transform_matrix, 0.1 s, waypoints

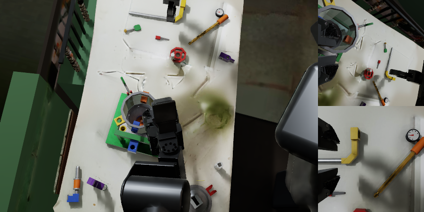R 427 -463 68, -1 -12 -99, -7 99 -12, 34. L 370 -48 225, 30 -64 -71, -90 -43 0, 17. Camera 304 198 1105, 8 -29 -96, -97 -26 0
right matrix: -0.997 -0.073 -0.008 0.427 -0.071 0.991 -0.117 -0.463 0.016 -0.116 -0.993 0.068; gripper: 0.034
left matrix: 0.306 -0.903 0.301 0.370 -0.640 -0.429 -0.638 -0.048 0.705 0.003 -0.709 0.225; gripper: 0.017

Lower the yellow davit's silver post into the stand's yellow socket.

right matrix: -0.996 -0.090 0.000 0.427 -0.089 0.989 -0.120 -0.466 0.010 -0.120 -0.993 0.066
left matrix: 0.304 -0.904 0.300 0.370 -0.641 -0.427 -0.638 -0.048 0.705 0.002 -0.709 0.225; gripper: 0.018
